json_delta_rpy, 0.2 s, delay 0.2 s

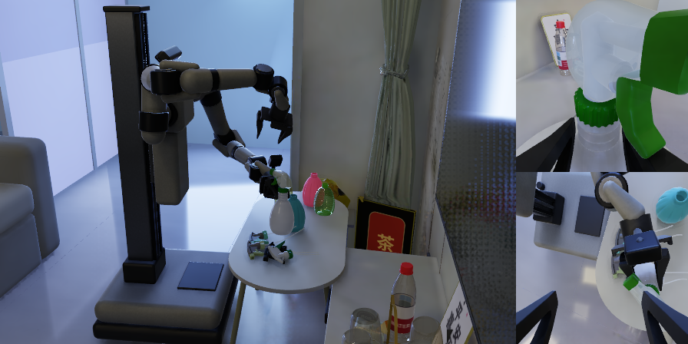R 358 -150 410, -32 31 -89, 94 19 -27, 68. L 407 -175 217, 40 -91 -12, -91 -41 3, 39. Camera 501 -1749 876, -10 93 -34, 99 11 0

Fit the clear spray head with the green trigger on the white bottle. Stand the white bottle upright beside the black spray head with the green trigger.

{"right": {"position": {"x": 0.6, "y": 0.3, "z": -0.2}, "grip": 0.77}, "left": {"position": {"x": 10.8, "y": -38.3, "z": -13.1}, "rotation": {"roll": -0.3, "pitch": -0.1, "yaw": 3.8}, "grip": 0.20}}
